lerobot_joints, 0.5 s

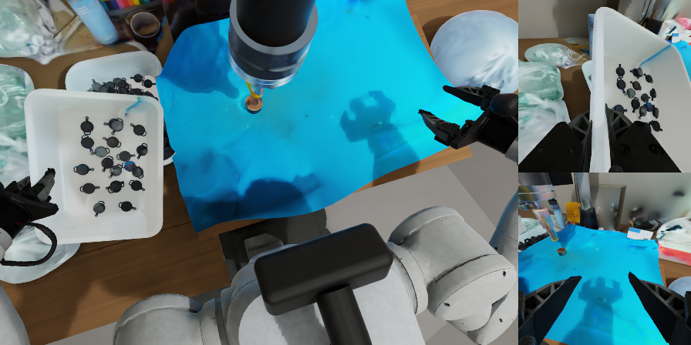R joints -131 -63 168 -129 16 47 83, 254 -406 311, 76 31 -57, 38 -92 1, 82. L joints 137 -43 -144 -112 -39 44 -49, 346 415 223, 67 -35 -65, -37 -92 12, 12. Camera 139 63 894, 12 -11 -99, -29 -95 8
{"right_j1.pos": -130.7, "right_j2.pos": -63.5, "right_j3.pos": 168.2, "right_j4.pos": -128.5, "right_j5.pos": 15.9, "right_j6.pos": 47.0, "right_j7.pos": 82.6, "right_grip.pos": 100, "left_j1.pos": 137.0, "left_j2.pos": -42.5, "left_j3.pos": -143.8, "left_j4.pos": -112.3, "left_j5.pos": -39.1, "left_j6.pos": 44.2, "left_j7.pos": -49.2, "left_grip.pos": 14}

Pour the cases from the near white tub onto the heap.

{"right_j1.pos": -130.7, "right_j2.pos": -63.5, "right_j3.pos": 168.2, "right_j4.pos": -128.5, "right_j5.pos": 15.9, "right_j6.pos": 47.0, "right_j7.pos": 82.6, "right_grip.pos": 100, "left_j1.pos": 116.5, "left_j2.pos": -27.4, "left_j3.pos": -124.1, "left_j4.pos": -103.0, "left_j5.pos": -45.0, "left_j6.pos": 29.4, "left_j7.pos": -36.6, "left_grip.pos": 0}
